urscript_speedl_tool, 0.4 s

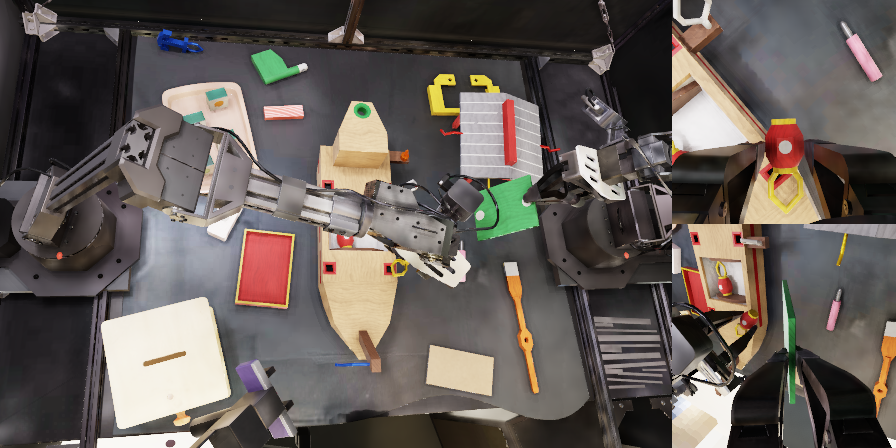R 415 637 278, -53 85 3, 85 53 3, 5. L 258 762 215, 19 96 19, 78 -3 -63, 27. Camera 861, 17 93 32, 98 -18 0

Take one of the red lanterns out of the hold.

speedl(in_tool([0.000, 0.000, 0.000, 0.00, 0.00, 0.00]), a=5) # right
rq_move(255) # right
speedl(in_tool([-0.028, 0.089, 0.027, -0.24, -0.02, 0.67]), a=5) # left
rq_move(255) # left
